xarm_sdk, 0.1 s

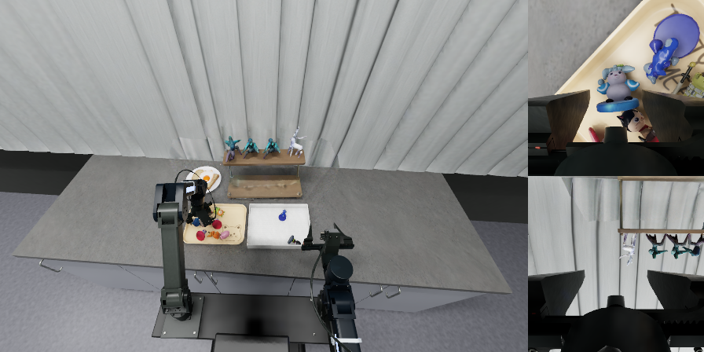R 244 -236 276, 100 3 -6, -3 100 -1, 84. L 387 318 32, -15 25 -96, 70 -66 -28, 56. Camera -107 -34 987, 63 2 -77, 2 -100 0
right.set_servo_cartesian([243.7, -236.0, 276.1, -171.8, 86.4, -170.0])
right.set_gripper_position(850)
left.set_servo_cartesian([387.2, 317.6, 32.0, -163.5, -4.2, 45.4])
left.set_gripper_position(563)

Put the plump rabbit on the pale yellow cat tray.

right.set_servo_cartesian([243.7, -236.1, 276.3, -171.8, 86.4, -169.9])
left.set_servo_cartesian([383.6, 317.7, 31.1, -162.9, -4.0, 45.3])
left.set_gripper_position(589)
